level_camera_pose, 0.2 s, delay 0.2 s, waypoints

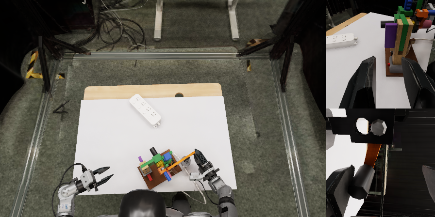R 144 1063 215, -51 9 85, -5 -100 8, 79. L -229 978 122, 84 25 49, 50 0 -86, 29. Camera 1196, -1 92 38, 100 1 0
R536766304449509585495400508079 L443744280584525549550500414029

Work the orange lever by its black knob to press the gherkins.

R538763304450511586495401510080 L443745280584525549550500414028
